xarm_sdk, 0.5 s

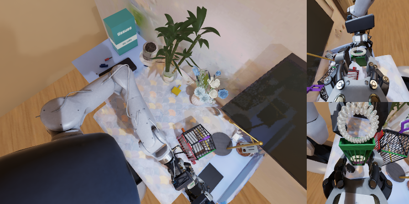R 353 -164 213, -17 94 -30, 96 23 16, 68. L 339 -159 294, 33 -89 -33, -91 -20 -37, 42. Camera 230 -11 1020, 15 33 -93, 91 -41 0
right.set_servo_cartesian([352.9, -164.1, 212.9, 150.9, -70.2, 130.8])
right.set_gripper_position(477)
left.set_servo_cartesian([339.0, -158.9, 293.6, -131.6, -60.7, -121.7])
left.set_gripper_position(299)

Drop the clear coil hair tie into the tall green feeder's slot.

right.set_servo_cartesian([352.8, -164.2, 212.7, 150.9, -70.1, 130.9])
right.set_gripper_position(364)
left.set_servo_cartesian([338.3, -158.7, 289.2, -132.2, -60.6, -121.3])
left.set_gripper_position(205)
